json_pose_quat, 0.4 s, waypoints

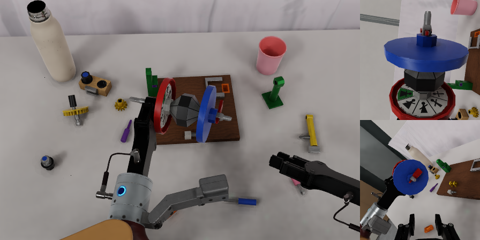R 431 -139 189, 57 80 -21, 47 -52 -72, 34. L 543 69 199, 98 -20 -1, -3 -8 -100, 20. Camera 172 42 774, 51 -3 -86, -6 -100 0
{"right": {"position": [0.431, -0.139, 0.189], "rotation": [0.488, -0.775, -0.051, -0.399], "gripper": 0.034}, "left": {"position": [0.543, 0.069, 0.199], "rotation": [0.422, -0.472, 0.532, -0.562], "gripper": 0.020}}

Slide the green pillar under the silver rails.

{"right": {"position": [0.471, -0.177, 0.163], "rotation": [0.440, -0.785, -0.096, -0.425]}, "left": {"position": [0.590, 0.043, 0.172], "rotation": [0.419, -0.521, 0.552, -0.498], "gripper": 0.000}}
